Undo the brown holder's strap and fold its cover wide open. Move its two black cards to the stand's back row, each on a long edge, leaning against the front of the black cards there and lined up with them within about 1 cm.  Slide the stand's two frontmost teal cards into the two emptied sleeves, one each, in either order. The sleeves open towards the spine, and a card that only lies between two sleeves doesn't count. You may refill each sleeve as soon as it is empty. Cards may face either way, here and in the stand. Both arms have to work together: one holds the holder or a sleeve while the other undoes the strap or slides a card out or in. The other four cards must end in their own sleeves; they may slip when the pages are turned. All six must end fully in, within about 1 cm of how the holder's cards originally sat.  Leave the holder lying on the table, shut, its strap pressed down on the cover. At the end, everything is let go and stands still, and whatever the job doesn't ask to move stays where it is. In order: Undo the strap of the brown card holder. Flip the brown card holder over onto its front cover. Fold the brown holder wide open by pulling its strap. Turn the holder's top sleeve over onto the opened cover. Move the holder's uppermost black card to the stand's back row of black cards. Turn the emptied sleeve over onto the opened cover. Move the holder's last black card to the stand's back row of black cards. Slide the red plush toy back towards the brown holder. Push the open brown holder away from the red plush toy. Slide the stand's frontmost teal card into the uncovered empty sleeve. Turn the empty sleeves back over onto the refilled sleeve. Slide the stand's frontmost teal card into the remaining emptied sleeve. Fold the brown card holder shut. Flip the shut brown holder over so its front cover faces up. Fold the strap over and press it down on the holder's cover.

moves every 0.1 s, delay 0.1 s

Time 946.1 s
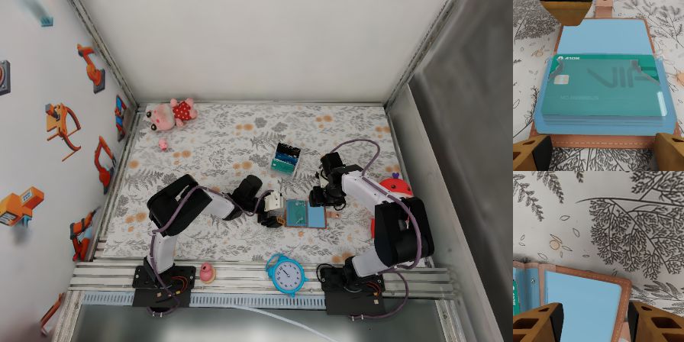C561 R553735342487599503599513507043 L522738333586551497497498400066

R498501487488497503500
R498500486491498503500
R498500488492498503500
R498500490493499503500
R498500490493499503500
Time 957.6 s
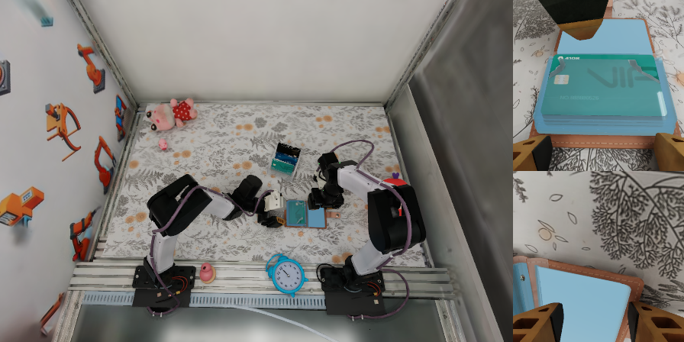C561 R553738339486599492599514507043 L522738333586551497497498400066

R497489500
R497488500
R497489501
R497489501
R497490501
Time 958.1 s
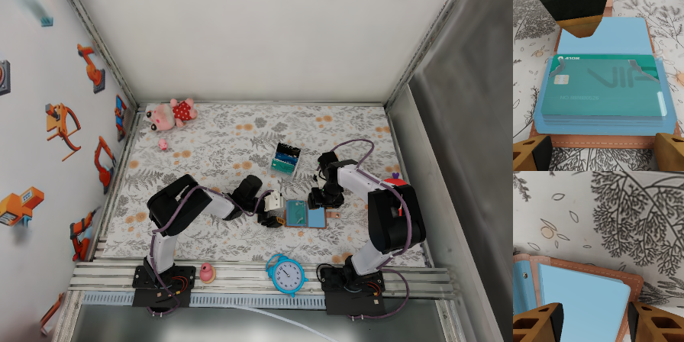C561 R553737339486599492599514507043 L522738333586551497497498400066

R497491501
R497491501
R498491501
R498491501
R497491501
R497491500
R497491501
R497491501
R498491500
R498491501
R498491501
R498491500
R498491500
R498491501
R498491500
R498491501
R498491501
R498491501
R498491501
R498491501
R498491500
R498493500
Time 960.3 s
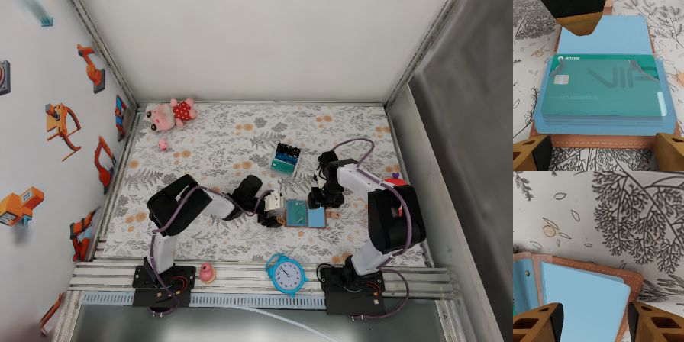C561 R552736339486599491599514507043 L522738333586551497497498400066

R498494500
R498494501
R498494501
R498494500
R498494501
R498495501
R498495501
R498495500
R498495501
R498495501
R498495500
R498495501
R498495501
R498495501
R499495500
R498495500
R498495500
R499496501
R499496501
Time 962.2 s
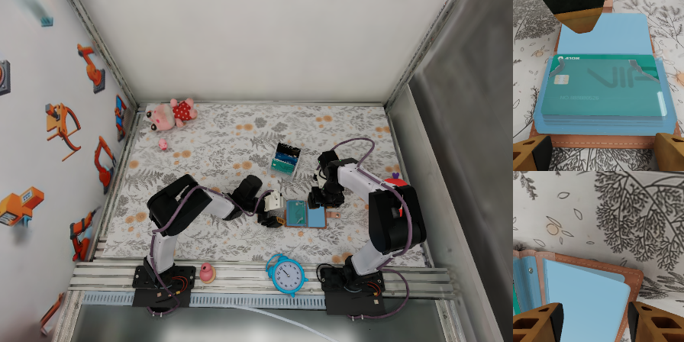C561 R552736339486599491599515507043 L522738333586551497497498400066

R499496501
R499496501503500502500
R499496501505500502500
R498496500507500502500
R499499500508500502500
R500502501509501501500
R501504501509501501500
R504504502509502499500
